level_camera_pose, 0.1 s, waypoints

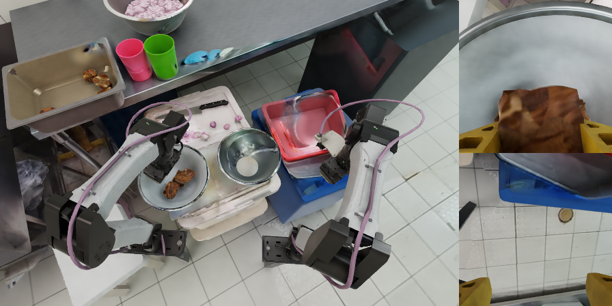R 320 659 293, 14 98 14, 84 -19 51, 60. L -217 706 313, -26 96 9, 46 4 89, 43. Camera 840, 0 88 47, 100 0 0
R580665323514598514584481551060 L446676328474596509546504589043

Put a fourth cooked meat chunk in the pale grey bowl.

R580665323514598514583481552060 L447692331474596510539501592000
